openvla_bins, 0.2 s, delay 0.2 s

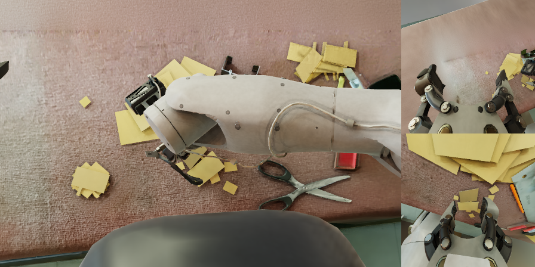R -20 21 898, -1 20 98, 77 -62 14, 57. L -350 -120 706, 19 -68 71, 97 24 -3, 121. Camera 928, 0 -21 -98

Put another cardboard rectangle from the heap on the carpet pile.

128 129 133 128 128 128 118 128 128 128 128 128 128 255
